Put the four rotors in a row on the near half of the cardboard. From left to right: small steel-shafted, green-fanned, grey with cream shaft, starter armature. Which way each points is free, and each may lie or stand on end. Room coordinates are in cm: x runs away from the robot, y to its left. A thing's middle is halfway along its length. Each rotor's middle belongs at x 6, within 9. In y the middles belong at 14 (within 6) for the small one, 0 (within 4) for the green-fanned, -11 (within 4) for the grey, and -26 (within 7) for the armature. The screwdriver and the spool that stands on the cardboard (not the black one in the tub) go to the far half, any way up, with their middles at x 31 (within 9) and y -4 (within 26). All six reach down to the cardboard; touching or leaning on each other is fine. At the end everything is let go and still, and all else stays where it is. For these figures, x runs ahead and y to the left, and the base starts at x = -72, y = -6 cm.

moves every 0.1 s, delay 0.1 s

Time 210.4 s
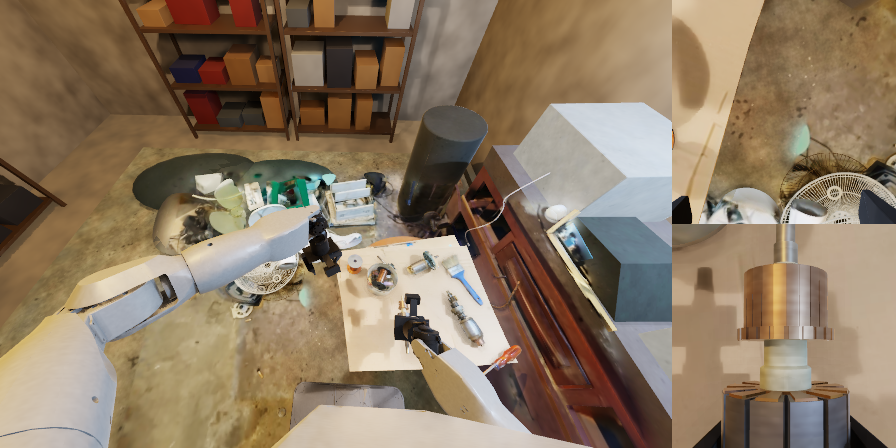C555 R557713298502590544600501493046e601642179 L489688335511597478411500455074e404609278 E500553

R500492503
R501494504
R501494504
R501494504
R501495503
R501497502
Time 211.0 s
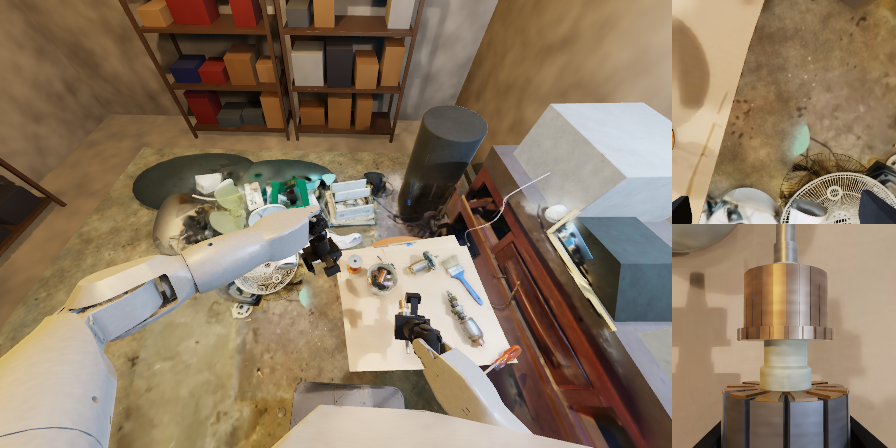C555 R556711298502589545600501493046e602642178 L489688335511597478411500455074e404609278 E500553

R500499502
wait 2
R507499500500499500490
R513499499500497500490
R527500497500495500490
R537502495500493499490
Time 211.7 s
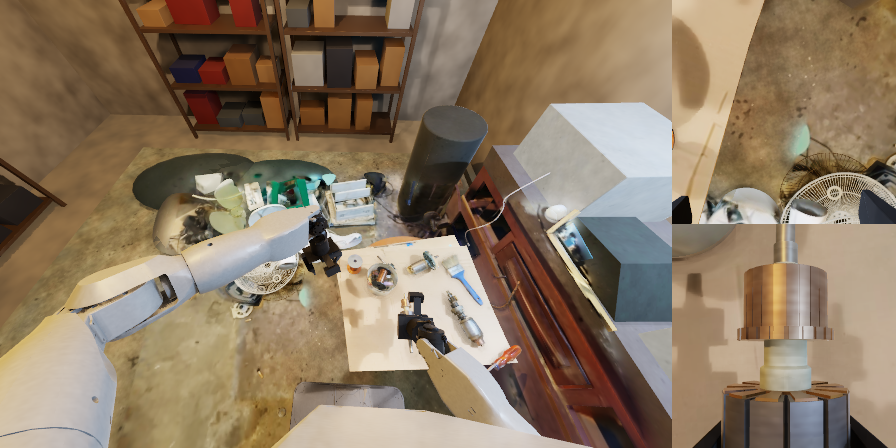C555 R559710298500589546600502496046e606640178 L489688335511597478411500455074e404609278 E500553

R535503494499494498490
R534508495500494498490
R532512495500493500490e543475511
R526513493499494500490e538478511
R526520495498495498490e527484511
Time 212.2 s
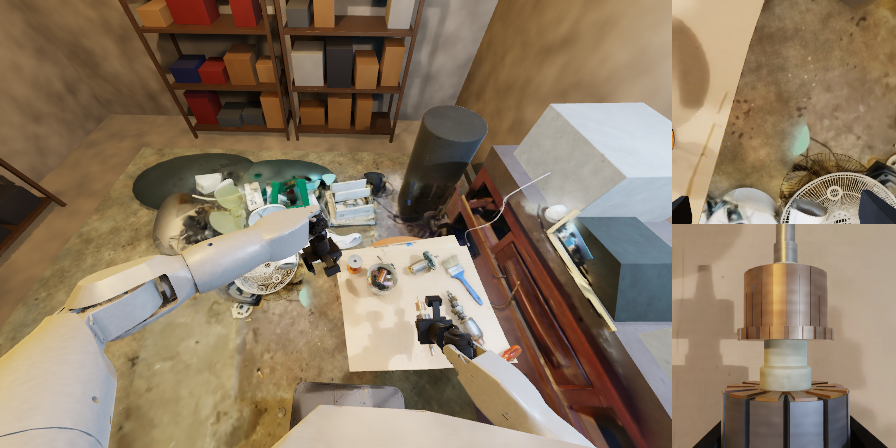C555 R573713296495589546600502507046e622632179 L489688335511597478411500455074e404609278 E500553

R523525500500496499490
R513525502
R504524499
R500518499
R498512501
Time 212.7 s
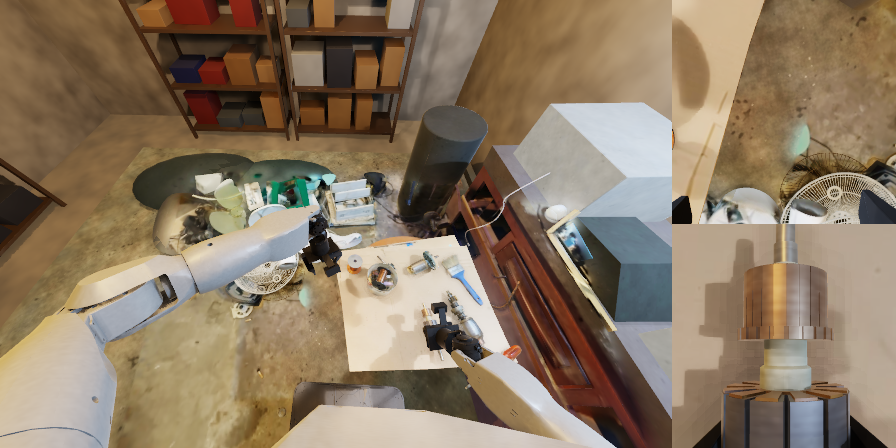C555 R581724294495589544599500512046e629628183 L489688335511597478411500455074e404609278 E500553

R500505502500501500518
R500504501500501500518
R500504498499500500516
R500505495
R501505494
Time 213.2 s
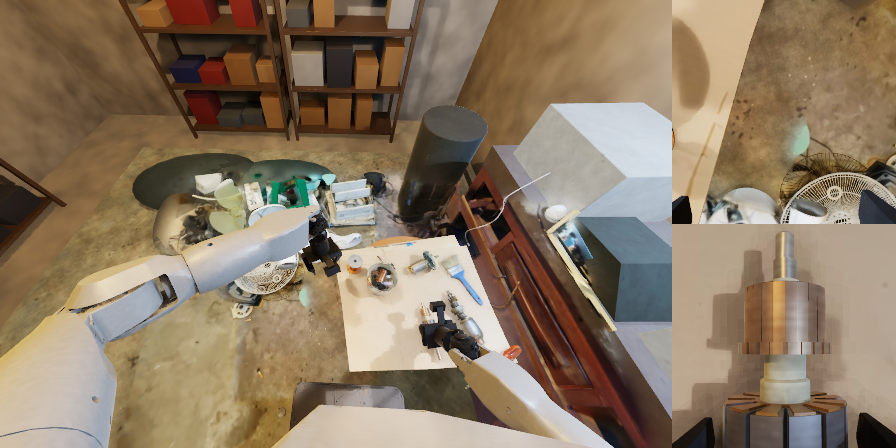C555 R581724296494588547599500512062e628629184 L489688335511597478411500455074e404609278 E500553

R501506494
R501505494
R501496495
R501487496
R500474497500498500500
R501465499499496500500
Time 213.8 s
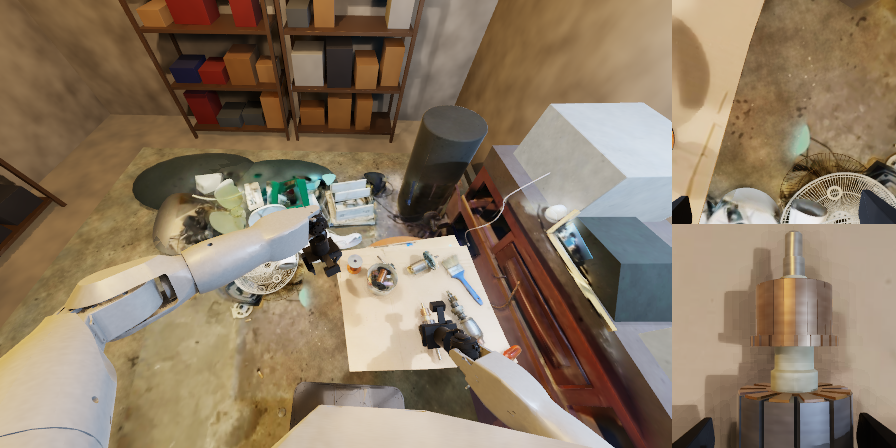C555 R580721295494589545599501512062e629628184 L489688335511597478411500455074e404609278 E500553

R503469505497489499500
R502476510496483498500
R503482517496481497500
R505482525498481497500e531476548
R505484529498481497500e527476552
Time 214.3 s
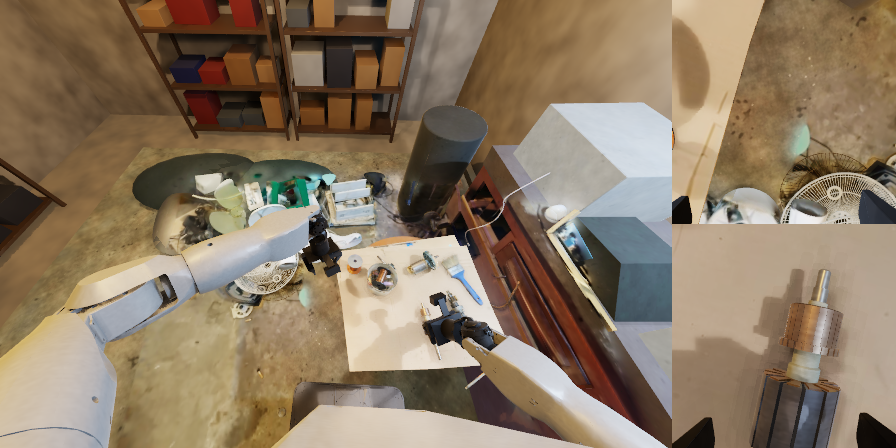C555 R579710297485592536594502535062e640621191 L489688335511597478411500455074e404609278 E500553

R505486529497479497500e524476554
R508488533496477495500e519478557
R507488537496475495500e515478561
R506489539496472494500e511478564
R507490542495470493500e508477568
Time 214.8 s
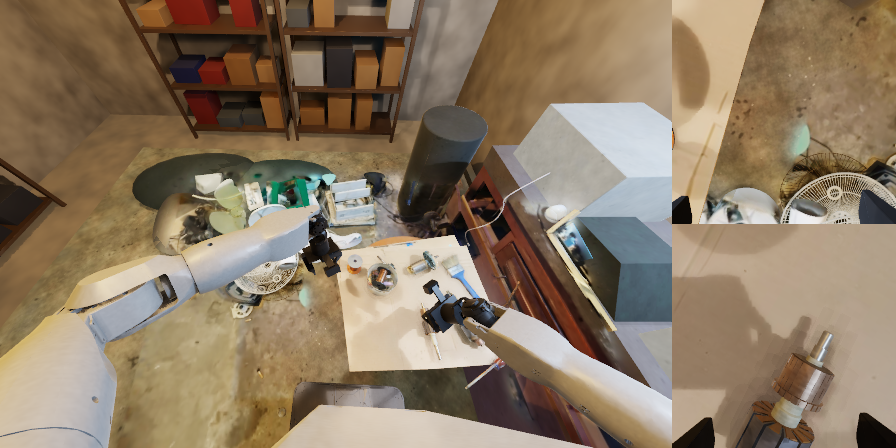C555 R578706305478594528582502558062e648614208 L489688335511597478411500455074e404609278 E500553

R508490544495468492500e505476572
R509489548495466491500e502475575
R510488551495463490500e499474578
R510487554495461489500e495473581
R511487557495458488500e492473583
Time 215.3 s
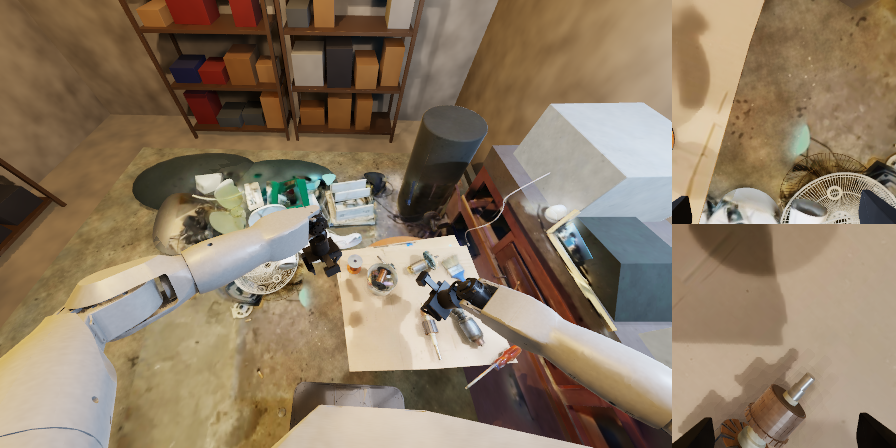C555 R577706312476595518565502576062e649610223 L489688335511597478411500455074e404609278 E500553

R511486559495456487500e488473584
R512485561496454485500e484473584
R511485563496453485500e480473584
R512484564496452484500e477474583
R513484565497451483500e475474581
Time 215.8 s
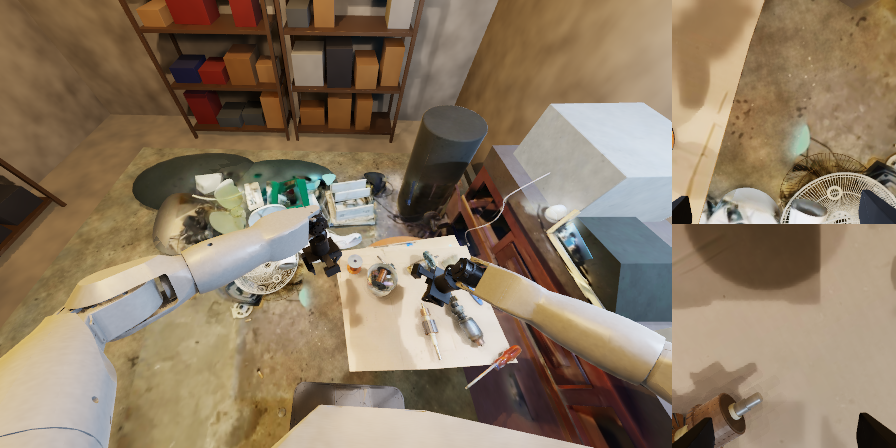C555 R577705322477597509540501592062e648606238 L489688335511597478411500455074e404609278 E500553

R514483566498451482500e472475577
R514482565499452482500e471476573
R514483555499460484500e475479560
R512484551500464485500e477482552
R510485545501470487500e479485542
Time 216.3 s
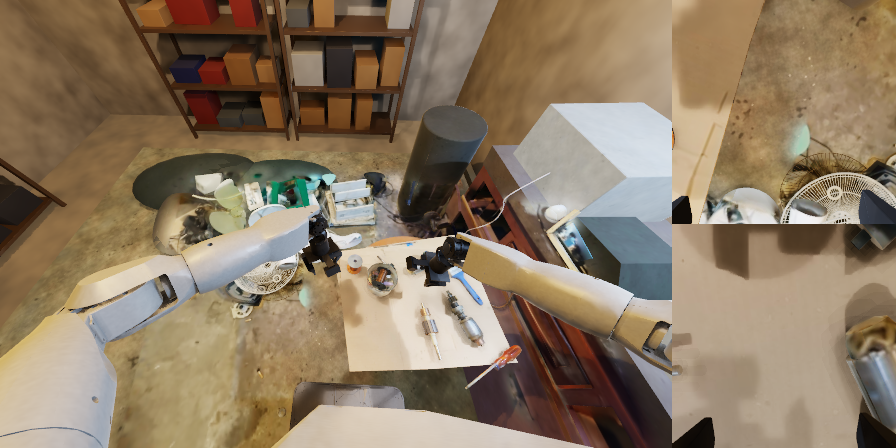C555 R579704335487599500500500600062e643602255 L489688335511597478411500455074e404609278 E500553

R505487538502478491500e483489531
R498490525502489497500
R497496511501494499500
R501502503500494498500
R502502505500494498500
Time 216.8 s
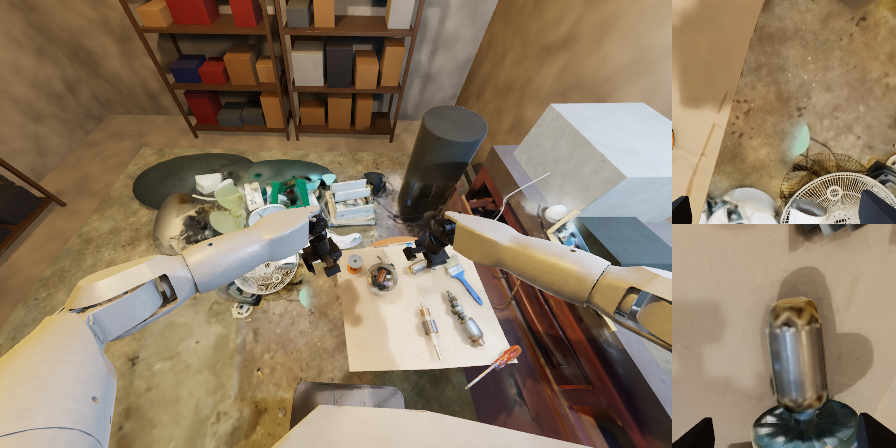C555 R580699348497600500471499596062e637598267 L489688335511597478411500455074e404609278 E500553

R501499508500494498500
R499497510501494499500
R497497508501495499500
R500499503
hold
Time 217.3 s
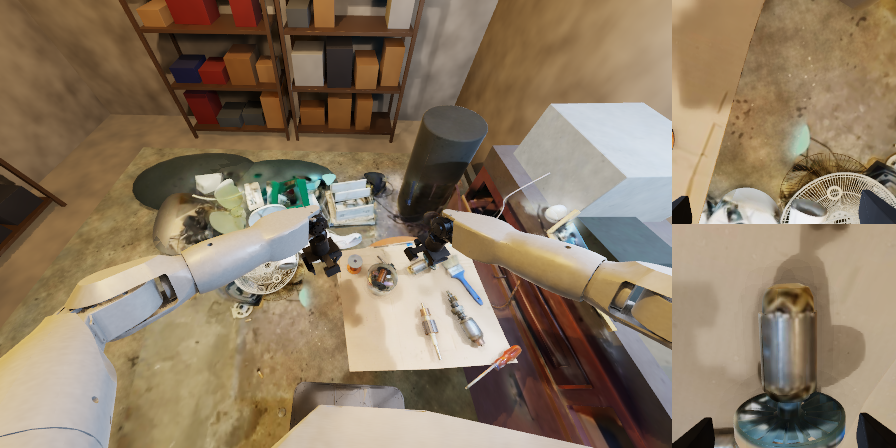C555 R581699351500600500463500593062e636598269 L489688335511597478411500455074e404609278 E500553

R501501499
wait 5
R501508501
R502516502499499500500
R503528502
R502536501500499501500
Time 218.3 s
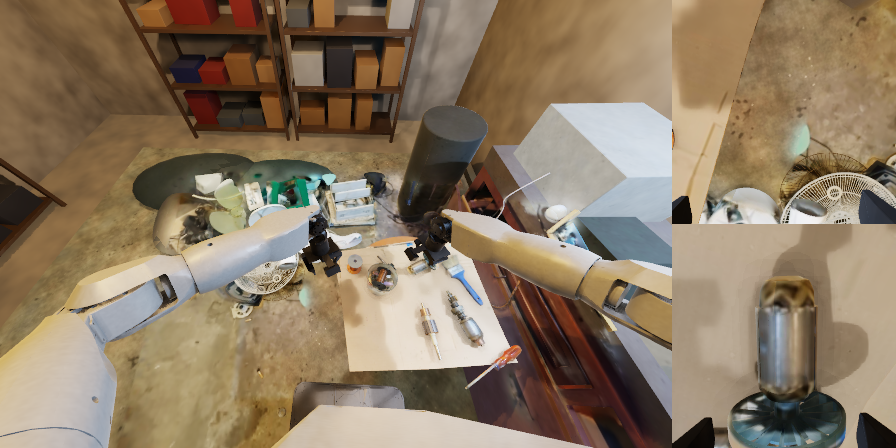C555 R583702352501600500462501593062e634599270 L489688335511597478411500455074e404609278 E500553

R501532498
R500524496
R499519499
R499511500
R499504500
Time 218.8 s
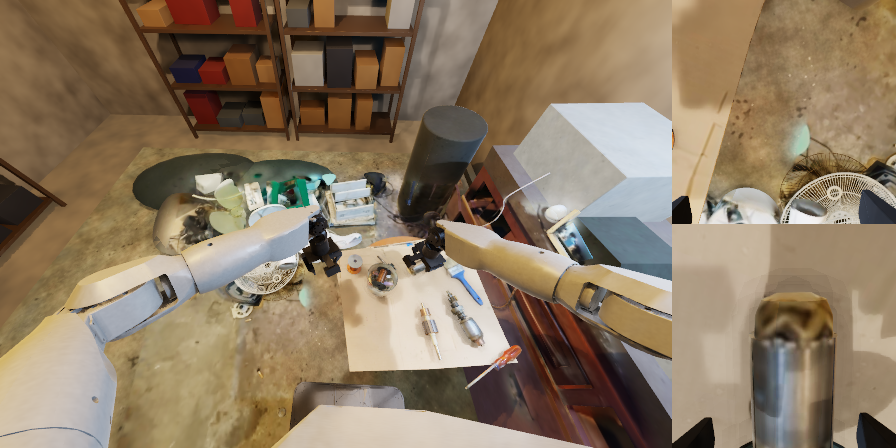C555 R584715352500600499461501592062e629604270 L489688335511597478411500455074e404609278 E500553

hold
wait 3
R499506500
R500512499
R500519498
R498523498
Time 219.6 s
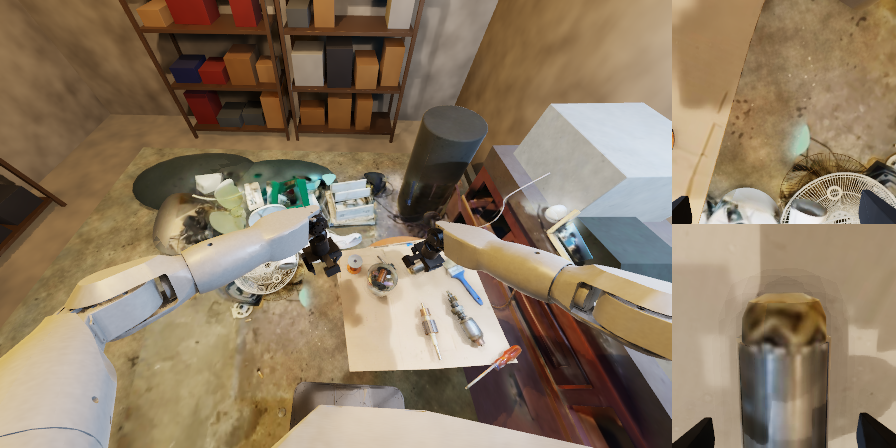C555 R584718353500600500462500592062e627606271 L489688335511597478411500455074e404609278 E500553

R498519498499499500486
R498513497499499500486
R499506499500500500460e495507497
R501502500500500499460e498505497
R501502499500500500460
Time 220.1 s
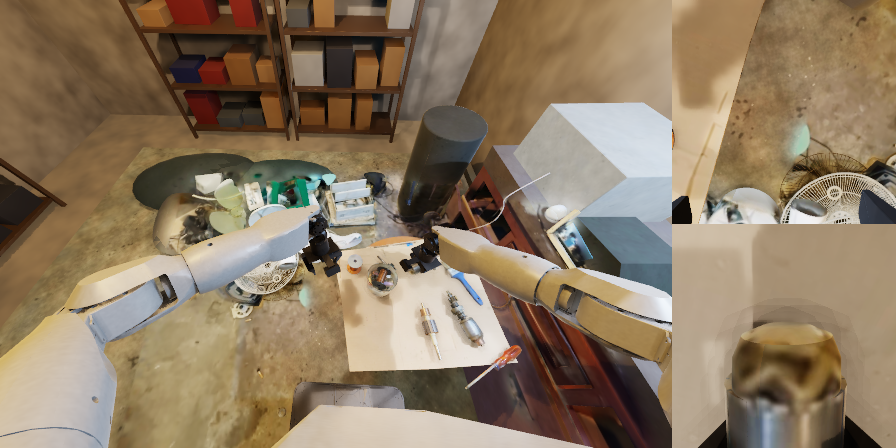C555 R583724352500600500461500592043e623609271 L489688335511597478411500455074e404609278 E500553

R501502498499500500460
R501501499499500500460
R501497500
R500493499
R500482500
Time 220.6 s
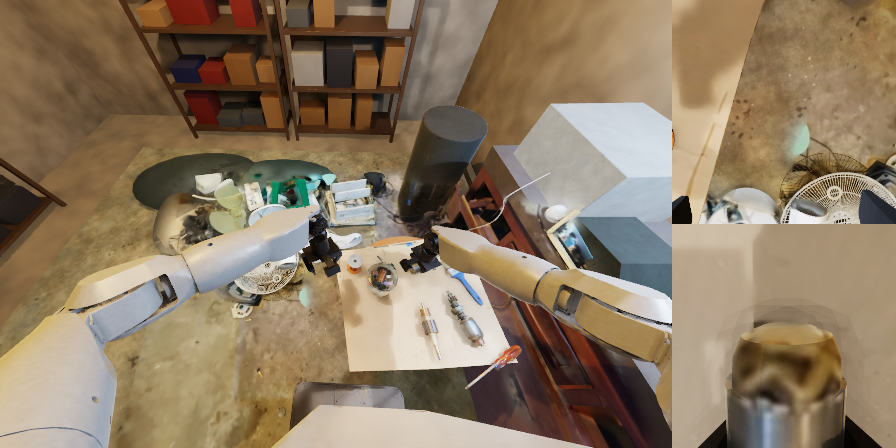C555 R583724352500600499460501592043e623609270 L489688335511597478411500455074e404609278 E500553

R499473499
R501458506
R503447512503501500490
R502452514503501500490
R501461512
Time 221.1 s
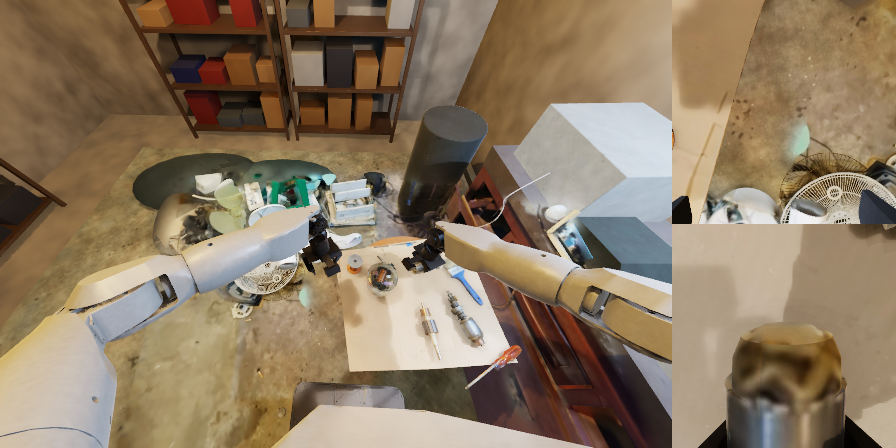C555 R583712349500600497459503591043e630605269 L489688335511597478411500455074e404609278 E500553

R500478508
R498489504
R499493505
R498493505
R498494505
R498494505
R498494505
R499495505
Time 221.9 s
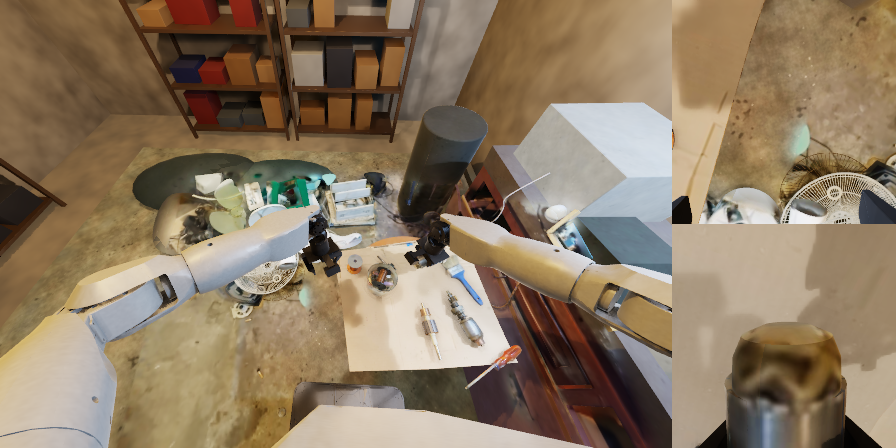C555 R583705350501600498460502592043e633601269 L489688335511597478411500455074e404609278 E500553

R499496504
R500498501
hold
hold
hold
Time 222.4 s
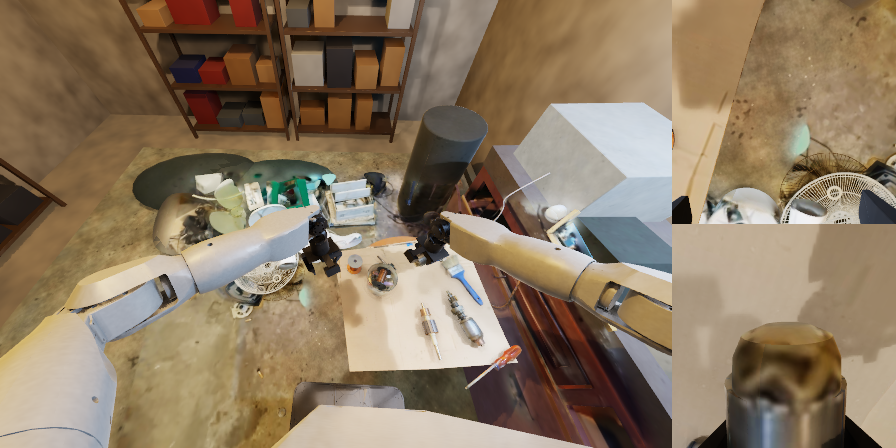C555 R583704352500600499460501592043e633601269 L489688335511597478411500455074e404609278 E500553

hold
R498501493500498500490
R494501487500495500490
R489501475500490500490
R486502467500487500490
R487502468499489501490
R487502469499489500490
